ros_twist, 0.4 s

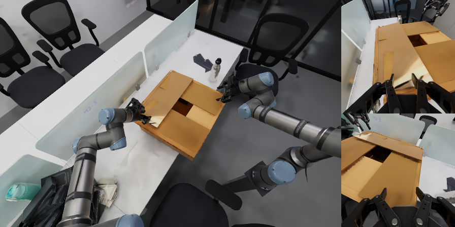R 567 -470 261, 52 43 -74, 75 -65 14, 87. L 659 4 259, 16 -62 -76, -97 -25 0, 55. Camera 172 115 1107, 43 -25 -87, -50 -87 0

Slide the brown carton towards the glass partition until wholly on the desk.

right_twist: {linear: {x: 0.000, y: 0.000, z: 0.000}, angular: {x: 0.00, y: 0.00, z: 0.00}}
right_gripper: {position: 0.088}
left_twist: {linear: {x: -0.013, y: 0.035, z: 0.043}, angular: {x: 0.00, y: 0.00, z: 0.08}}
left_gripper: {position: 0.088}
